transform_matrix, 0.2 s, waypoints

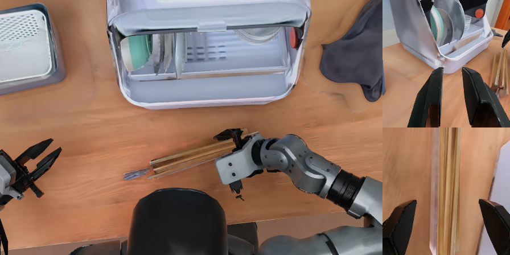R 200 -66 78, 7 60 -80, 88 34 33, 65. L 192 259 163, 69 -71 -10, -71 -70 6, 19. Camera 106 -2 940, 17 0 -99, 3 -100 0
right matrix: -0.467 0.882 0.070 0.200 0.728 0.338 0.596 -0.066 0.502 0.329 -0.800 0.078; gripper: 0.065
left matrix: 0.110 -0.711 0.695 0.192 -0.026 -0.701 -0.713 0.259 0.994 0.061 -0.096 0.163; gripper: 0.019

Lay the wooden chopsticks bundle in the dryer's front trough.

right matrix: -0.465 0.882 0.075 0.202 0.734 0.337 0.589 -0.047 0.494 0.329 -0.805 0.052; gripper: 0.066
left matrix: 0.110 -0.711 0.695 0.192 -0.026 -0.701 -0.713 0.259 0.994 0.060 -0.096 0.163
